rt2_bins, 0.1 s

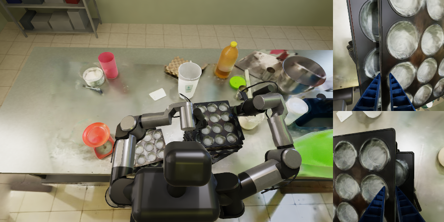R 440 -369 302, 26 27 -93, 12 -96 -25, 19. L 356 -166 293, 22 -37 -90, 8 -92 39, 15. Camera -96 49 1243, 52 -2 -85, -1 -100 2

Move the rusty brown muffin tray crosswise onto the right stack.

0 129 127 127 126 128 126 157 128 128 128 127 128 129 162
